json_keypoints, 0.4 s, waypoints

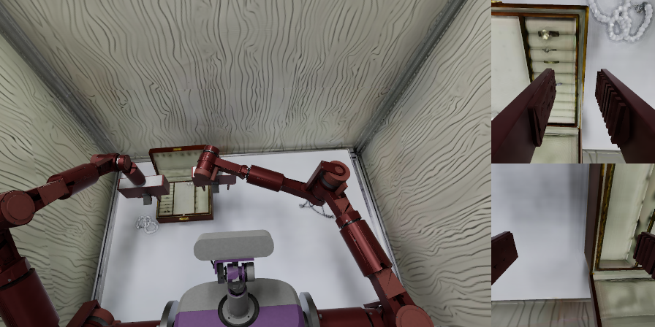R 511 83 125, 4 5 -100, -3 100 5, 91. L 473 331 129, 0 -1 -100, -3 100 -1, 29. Camera 52 -20 1142, 48 -2 -87, -6 -100 -1
{"right": {"points": [506.7, 76.9, 244.8, 512.8, 27.8, 122.1, 509.2, 138.9, 128.0]}, "left": {"points": [473.8, 332.2, 249.3, 472.5, 355.5, 129.0, 473.9, 306.1, 129.6]}}

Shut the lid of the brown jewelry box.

{"right": {"points": [506.6, 76.8, 244.8, 512.8, 27.5, 122.1, 509.2, 139.1, 128.1]}, "left": {"points": [387.8, 339.7, 263.7, 388.2, 364.3, 143.6, 385.4, 314.4, 143.8]}}
